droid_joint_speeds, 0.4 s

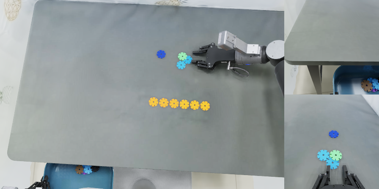R joints 49 36 -69 -37 39 -22 65, 504 -165 15, 14 83 -54, 99 -15 3, 27. L joints 73 6 -19 -102 -18 -16 -23, 71 340 -61, 74 -6 -67, -1 -100 7, 3. Camera 147 6 854, 25 2 -97, 4 -100 -1

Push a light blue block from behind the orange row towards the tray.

[-0.01, -0.03, -0.03, -0.15, -0.05, 0.05, -0.07, 0.62, 0.00, 0.00, 0.00, 0.00, 0.00, 0.00, 0.00, 1.00]
